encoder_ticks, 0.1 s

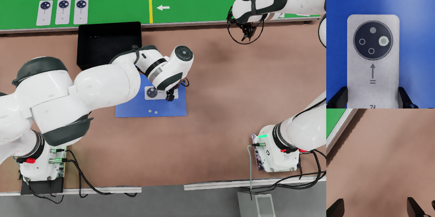R joints 28 14 -15 -131 10 145 57, 519 -398 105, 0 2 -100, -76 -64 -1, 90. L joints -94 46 30 -98 -23 131 -145, 259 -46 8, 0 15 -99, 100 2 0, 73. Camera -158 -8 1029, 31 -1 -95, -4 -100 0
2366,2202,1877,560,2157,3699,2691,90,978,2576,2387,931,1785,3535,400,73

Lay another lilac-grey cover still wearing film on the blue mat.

2341,2213,1862,595,2139,3675,2630,90,972,2563,2392,922,1790,3531,399,60
